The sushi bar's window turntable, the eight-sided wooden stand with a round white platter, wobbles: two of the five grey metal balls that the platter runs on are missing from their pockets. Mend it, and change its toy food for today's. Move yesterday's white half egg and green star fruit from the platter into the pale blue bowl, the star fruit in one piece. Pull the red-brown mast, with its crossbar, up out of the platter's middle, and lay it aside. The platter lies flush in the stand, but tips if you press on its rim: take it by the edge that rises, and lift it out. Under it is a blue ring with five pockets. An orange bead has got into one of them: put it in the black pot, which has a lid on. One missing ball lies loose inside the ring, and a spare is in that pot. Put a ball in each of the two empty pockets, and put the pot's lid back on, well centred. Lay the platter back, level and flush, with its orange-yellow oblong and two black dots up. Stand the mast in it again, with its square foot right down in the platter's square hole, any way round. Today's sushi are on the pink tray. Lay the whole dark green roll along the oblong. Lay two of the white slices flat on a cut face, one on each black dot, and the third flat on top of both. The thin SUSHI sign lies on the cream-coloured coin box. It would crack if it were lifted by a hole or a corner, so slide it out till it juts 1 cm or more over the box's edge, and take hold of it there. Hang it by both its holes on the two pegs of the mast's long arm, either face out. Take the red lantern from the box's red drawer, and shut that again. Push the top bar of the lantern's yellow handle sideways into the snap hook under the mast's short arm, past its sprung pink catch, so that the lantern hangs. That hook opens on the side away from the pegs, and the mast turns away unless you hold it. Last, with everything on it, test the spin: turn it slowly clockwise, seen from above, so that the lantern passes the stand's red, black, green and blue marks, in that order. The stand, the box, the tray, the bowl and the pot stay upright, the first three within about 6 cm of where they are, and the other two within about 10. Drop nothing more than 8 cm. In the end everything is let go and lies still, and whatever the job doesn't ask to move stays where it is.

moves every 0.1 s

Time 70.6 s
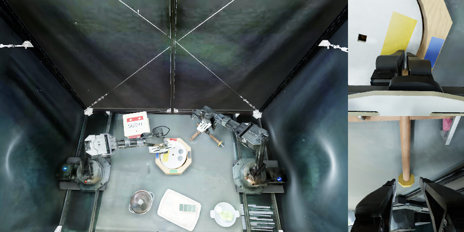C564 R565794364533592478571491570035 L487803335502600501403503476000

L500504499
L499504499
L499504498
L500503499
L499504500
L500504499
L499505499
L500503499
L499505499
L500504499
L500504499
L499504499
L500504499
L500503499
L499505499
L499504499
L499504498
L499504498
L499504499
L499504499
L499503499
L498505499
L499504500
L499504499
L499505499
L499504499
L499504499
L499504499
L499504499
L499504499
L499504499
L499504499
L499504499
L499505499
L499503499
L499503499
L499503499
L499504499
L499504499
L499503499
R495499495507501502493 L499505499
R492498492515502505493 L499503499
R487495489520502510495 L499503499
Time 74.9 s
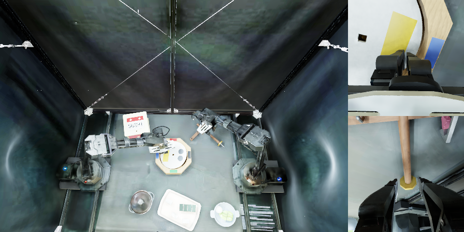C564 R564795362530594486574486566030 L487803335503600501403503475000

R483493487521500512500 L500503499
R483494487520501514500 L500504498
R484494487519502515500 L500503499
R484495488518502517500 L500503500
R484495487517502517500 L500503500
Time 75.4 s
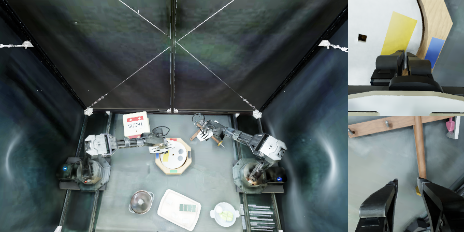C564 R558794357510599513580485558029 L487803335503600501403503475000

R484495487515502519500 L499504499
R483495487514502520500 L499505499
R483496486512503521500 L499504499
R483497485510503521500 L499503499
R483496485507503522500 L499504499
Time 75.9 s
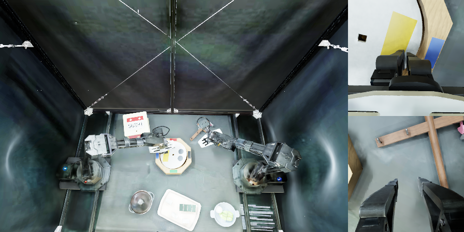C564 R551793351482593531587500550029 L487803335503600501403503475000

R483496485506502522500 L499503499
R483496485504503523500 L499504499
R481496483502502523500 L500503499
R482497483499502523500 L499504500
R482497482497502522500 L500504499
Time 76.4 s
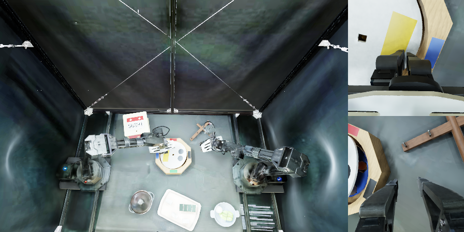C564 R545791345453581536585529544029 L487803335503600501403503475000

R483498482495503522500 L499504499
R482498482494503522500 L499503499
R483499481492503522500 L499504499
R483500480491502521500 L499503499
R484501479490500519500 L500503500
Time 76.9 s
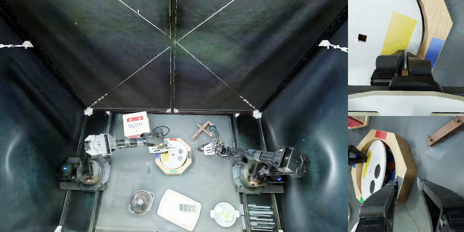C564 R538790338431564532572561532029 L487803335503600501403503475000

R484501479489500518500 L500504499
R485501481487500517500 L500504499
R485501482486500517500 L499504499
R487501482484500516500 L499503499
R489502483485499514500 L499504499
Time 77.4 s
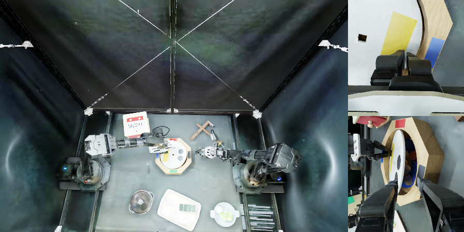C564 R531788331415549522552584514029 L487803335503600501403503475000

R493502489490499509500 L499504498
R494502491491499507500 L499505499
R495503492491499506500 L499503500
R496503492492499505500 L500504499
R497503493493499504500 L499503499
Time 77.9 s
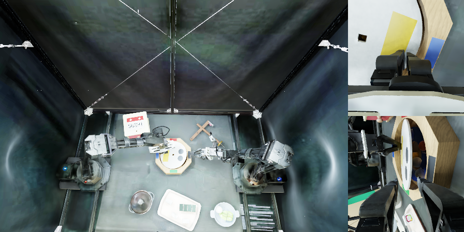C564 R528787328410541515541591502029 L487803335503600501403503475000

R498504494494499503500 L499504499
R499501495497499503500 L499504499
R499497497500499503500 L499503500
R500499498 L500503499
R500501498 L500504499
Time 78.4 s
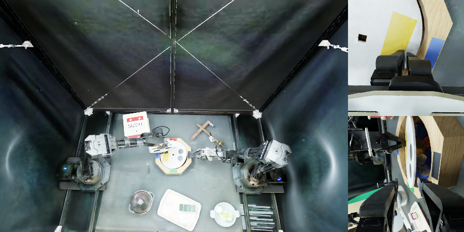C564 R527786327408537513537593499029 L487803335503600501403503475000

R500502498 L499504499
R501503497 L499504500
R500502498 L499503499
R501502498 L499503500
R501502498 L499504499
R500502498 L500503499
R501502497 L499505499
R501502498 L499505499
R500502497 L499504499
R501503497 L499504499
R501503497 L499503499
R501503498 L499504499
R501503497 L499504499
R501503497 L499503499
R501503497 L500503499
R501503497 L499504499
R501503497 L499504500
R501503497 L499504499
R500502499 L500503498
R500502498 L499504499
R500502498 L499503499
R500502498 L500503500
R501502499 L499505499
R501502499 L499504499
R500503498 L499504499
R500502498 L499505499
R500503498 L499503499
R501502499 L499505499
R500502499 L499504499
R500502498 L499504499
R500502498 L499503499
R500502499 L499504499
R501503498 L499504499
R497507499 L499504499
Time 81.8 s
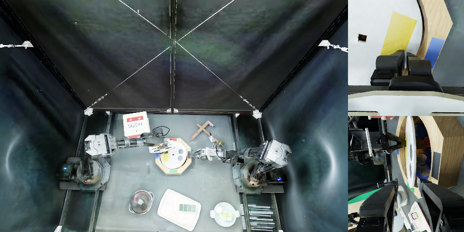C564 R527787327408537513537593499029 L487803335503600501403503475000

R492511498501499501500 L500504499
R489511499501499503500 L499505499
R486508500501499505500 L499504499
R486506501501500505500 L499503499
R486504500501499504500 L500503499
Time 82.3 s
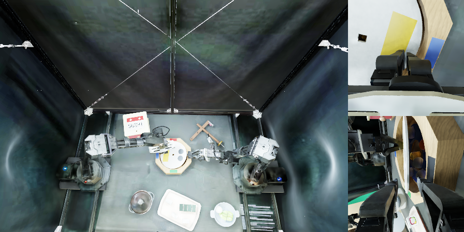C564 R524791327407534514534594499029 L487803335503600501403503475000

R486503500 L500504499
R486503500 L499504500
R489501500 L499504499
R491501499 L499505499
R491501500 L499504499
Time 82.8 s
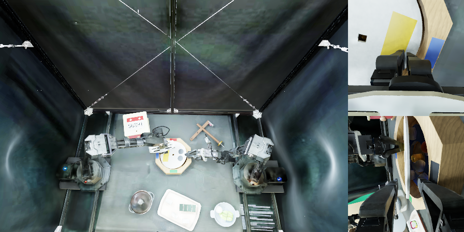C564 R521792328406532514533595499029 L487803335503600501403503475000

R491502500 L499504499
R491502499 L499504499
R493501498 L499503499
R495501498 L499504499
R497500498 L499503499
